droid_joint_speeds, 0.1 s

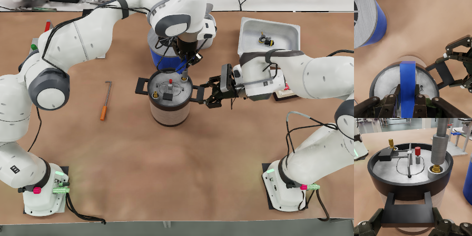R joints 41 -11 -3 -157 110 142 -141, 321 -153 190, 13 84 -53, 99 -16 0, 77. L joints -41 39 -31 -61 19 93 -27, 388 -86 326, 0 1 -100, -64 -77 -1, 23. Camera -288 -23 1250, 42 -2 -91, -2 -100 2

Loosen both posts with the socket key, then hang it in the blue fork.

[0.00, 0.00, 0.00, 0.00, 0.00, 0.00, 0.00, 0.57, 0.02, -0.01, 0.00, -0.09, 0.00, 0.08, -0.01, 1.00]
